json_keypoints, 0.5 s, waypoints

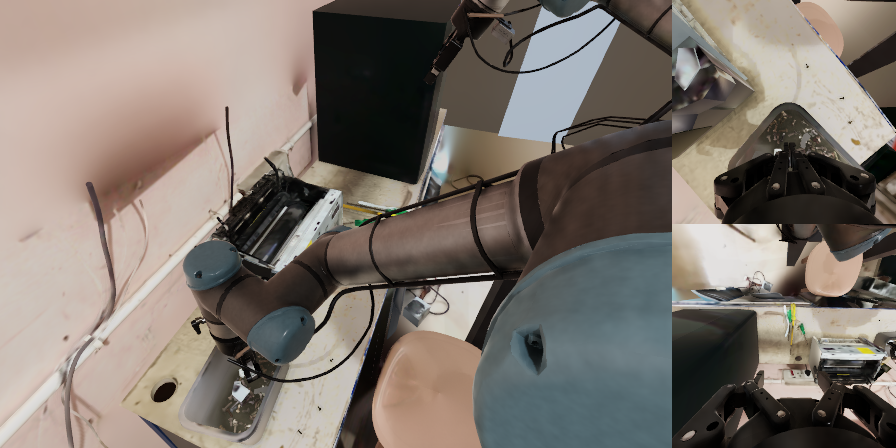R 365 -356 426, 46 0 -89, -1 100 0, 87. L 537 276 51, -1 0 -100, -78 62 1, 4. Camera 267 509 711, 27 -69 -67, -93 -36 0
{"right": {"points": [309.6, -357.0, 532.0, 365.9, -410.0, 425.7, 364.5, -302.8, 425.6]}, "left": {"points": [537.7, 275.9, 170.6, 527.5, 283.9, 50.7, 546.3, 268.9, 50.5]}}

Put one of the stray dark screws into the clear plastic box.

{"left": {"points": [536.7, 276.5, 152.4, 516.5, 290.6, 32.6, 555.6, 263.1, 32.3]}}
